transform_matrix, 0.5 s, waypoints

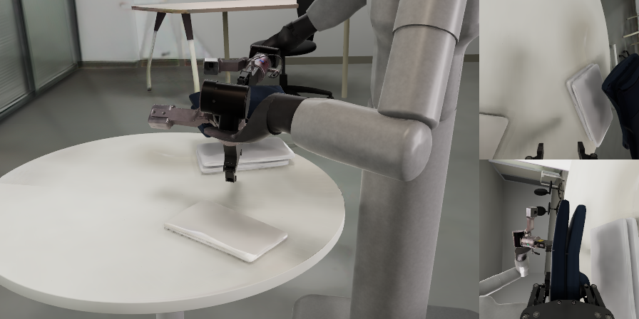R 382 -230 147, 13 97 -19, 8 -20 -98, 41. L 344 39 76, 8 -67 -74, -6 -75 66, 55. Camera 136 1137 545, 16 -91 -38, -98 -18 0
right matrix: 0.989 0.076 0.129 0.382 -0.112 -0.198 0.974 -0.230 0.100 -0.977 -0.187 0.147; gripper: 0.041
left matrix: 0.995 -0.056 0.081 0.344 0.013 -0.745 -0.667 0.039 0.098 0.664 -0.741 0.076; gripper: 0.055

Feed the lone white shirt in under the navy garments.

right matrix: 0.988 0.079 0.129 0.385 -0.115 -0.162 0.980 -0.228 0.098 -0.984 -0.151 0.161; gripper: 0.000
left matrix: 0.985 -0.170 0.000 0.357 -0.141 -0.816 -0.561 0.107 0.095 0.552 -0.828 0.066; gripper: 0.050
